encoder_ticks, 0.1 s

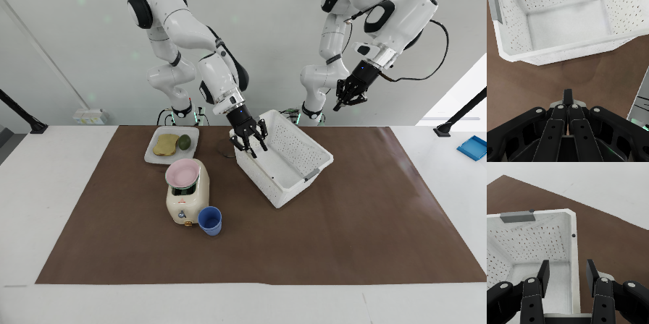R joints 23 1 14 -125 11 178 -5, 570 23 267, 61 51 -61, 58 -81 -10, 45. L joints -12 -37 6 -132 -19 107 66, 404 318 321, 17 -38 -91, -91 -40 0, 1. Camera 992 -38 790, -59 1 -81, 1 100 1
2306,2062,2207,631,2167,4071,1991,45,1906,1623,2122,545,1836,3264,2803,1

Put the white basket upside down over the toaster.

2308,2057,2205,622,2169,4074,1985,45,1906,1623,2122,545,1836,3264,2803,0
